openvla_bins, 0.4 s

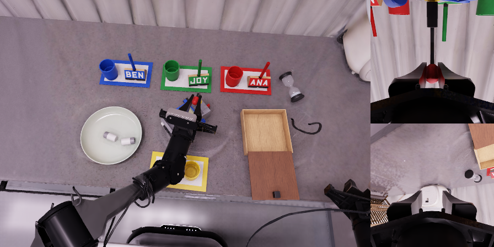R 404 156 554, 41 -38 83, -84 -50 19, 35. L 30 -67 688, 32 -86 40, -95 -30 12, 16. Camera 762, 1 -35 -94

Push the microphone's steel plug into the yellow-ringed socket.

128 128 128 128 128 128 108 128 128 128 128 128 128 0
